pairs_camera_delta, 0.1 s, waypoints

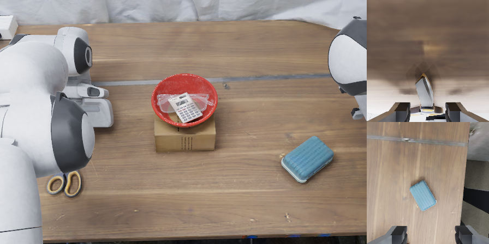R 322 -43 737, 0 57 82, 13 81 -57, 50. L -285 48 1009, 0 100 4, 100 0 0, 36. Camera 874, 0 -57 -82

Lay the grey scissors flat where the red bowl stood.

R: position x=+0 y=+0 z=-1 rotation rx=-0.1 ry=+0.0 rz=+0.0 grip=+1 | L: position x=+0 y=+0 z=+0 rotation rx=+0.3 ry=-0.7 rz=-0.6 grip=-1
